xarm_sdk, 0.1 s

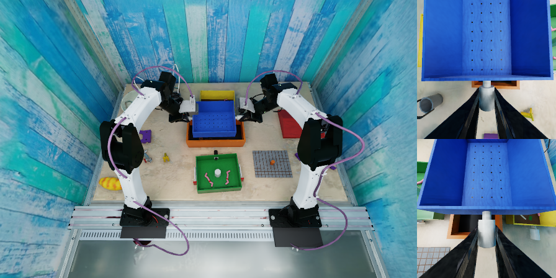R 409 -106 139, 7 65 -75, 99 3 11, 22. L 402 140 146, 10 -45 -89, -99 -3 -10, 22. Camera -108 22 852, 49 3 -87, 1 -100 -2
right.set_servo_cartesian([409.1, -106.0, 139.1, 171.6, -40.4, 97.0])
right.set_gripper_position(206)
left.set_servo_cartesian([401.5, 140.1, 146.3, -173.4, -27.0, -91.5])
left.set_gripper_position(205)

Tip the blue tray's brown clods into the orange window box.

right.set_servo_cartesian([392.8, -110.9, 122.9, 180.1, -39.8, 90.1])
right.set_gripper_position(0)
left.set_servo_cartesian([389.7, 133.5, 125.5, -179.5, -30.0, -89.6])
left.set_gripper_position(0)
